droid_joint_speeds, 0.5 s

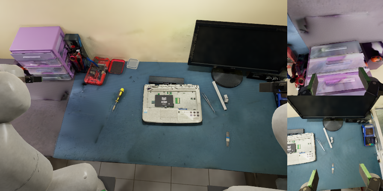R joints -2 -64 -7 -160 -4 126 -6, 349 -361 412, 50 -1 -87, 3 -100 2, 88. L joints 21 12 16 -130 -67 157 -85, 499 673 171, 56 3 -83, -5 100 0, 87. Camera -3 -5 983, 47 10 -88, 9 -99 -7

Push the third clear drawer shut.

[0.00, 0.00, 0.00, 0.00, 0.00, 0.00, 0.00, 0.00, 0.00, -0.01, 0.00, -0.01, -0.01, 0.00, 0.01, 0.00]
